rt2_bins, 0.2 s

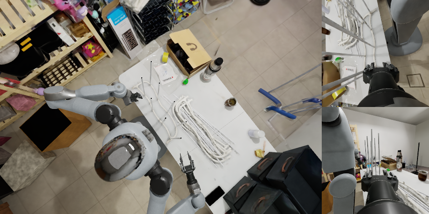R 175 -247 271, 43 90 -9, 90 -43 -8, 48. L 180 271 107, 26 -26 -93, -92 22 -32, 41. Camera 166 -11 1401, 8 10 -99, 77 -64 0

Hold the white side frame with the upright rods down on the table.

0 125 140 126 131 127 137 142 133 112 117 131 128 125 153
